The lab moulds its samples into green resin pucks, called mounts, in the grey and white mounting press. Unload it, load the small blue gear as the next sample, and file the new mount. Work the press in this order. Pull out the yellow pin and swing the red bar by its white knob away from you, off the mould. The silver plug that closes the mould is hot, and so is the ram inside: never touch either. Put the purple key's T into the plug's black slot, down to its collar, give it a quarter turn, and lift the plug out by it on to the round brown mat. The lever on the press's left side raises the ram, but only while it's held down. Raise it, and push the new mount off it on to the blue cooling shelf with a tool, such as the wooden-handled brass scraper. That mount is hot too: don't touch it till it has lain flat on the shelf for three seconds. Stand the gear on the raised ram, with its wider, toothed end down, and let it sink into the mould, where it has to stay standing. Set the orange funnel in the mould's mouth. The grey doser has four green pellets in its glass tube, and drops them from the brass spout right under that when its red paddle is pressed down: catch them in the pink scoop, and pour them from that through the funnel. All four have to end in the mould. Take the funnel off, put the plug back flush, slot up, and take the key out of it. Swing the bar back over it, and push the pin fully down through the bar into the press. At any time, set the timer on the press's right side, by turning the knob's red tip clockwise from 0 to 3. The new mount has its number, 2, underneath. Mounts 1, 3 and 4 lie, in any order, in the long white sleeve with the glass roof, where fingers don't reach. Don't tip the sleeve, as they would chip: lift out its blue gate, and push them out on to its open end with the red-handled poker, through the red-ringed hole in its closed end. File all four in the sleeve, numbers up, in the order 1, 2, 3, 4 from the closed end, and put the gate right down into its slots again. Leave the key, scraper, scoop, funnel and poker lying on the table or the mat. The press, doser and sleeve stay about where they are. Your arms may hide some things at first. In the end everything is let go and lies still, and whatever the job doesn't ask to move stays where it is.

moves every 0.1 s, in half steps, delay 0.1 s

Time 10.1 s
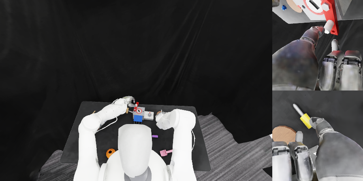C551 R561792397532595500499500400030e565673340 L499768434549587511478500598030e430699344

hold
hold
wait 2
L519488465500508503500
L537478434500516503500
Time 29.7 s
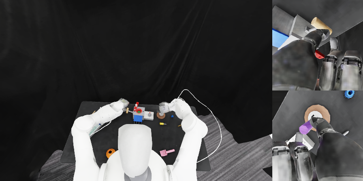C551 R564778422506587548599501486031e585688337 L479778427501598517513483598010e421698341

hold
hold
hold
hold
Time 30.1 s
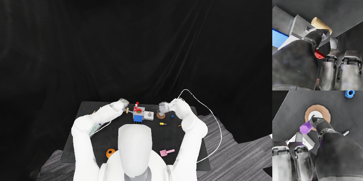C551 R564778422506587549599501487031e585687337 L479778427501598517513483598010e421698341

R500474497
R501446494
R508438497498504501500
R514446495498506501500
R541486484497518502500
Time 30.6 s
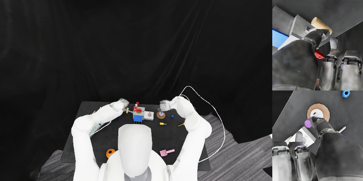C551 R565768421506588548599501485031e588681334 L479778427501598517513483598010e421698341

R565522473494528502500
R577534469492530503500
R578532471494532505500
R589540465492536503500
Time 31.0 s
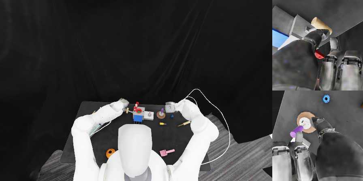C551 R578771416513590542594502466031e595680330 L479778427501598517513483598010e421698341

R596544462491538504500
R600546459492540506500
R600544459492542506500
R600544459491542504500
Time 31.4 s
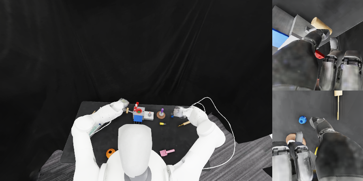C551 R602782406521593530578503437031e604684323 L479778427501598517513483598010e421698341

R600546459491540504500
R595544460491538504500
R591542461491536504500
R550522480497520502500
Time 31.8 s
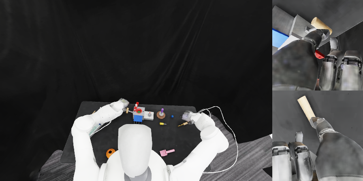C551 R622791398524596517556500417031e608690320 L479778427501598517513483598010e421698341

R512506496
hold
hold
hold
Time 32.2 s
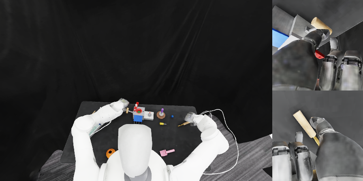C551 R624792397525596516555500416031e608693320 L479778427501598517513483598010e421698341

R496516511500498500500
R490532520499496498500
R493534513
R496528505
R500518500
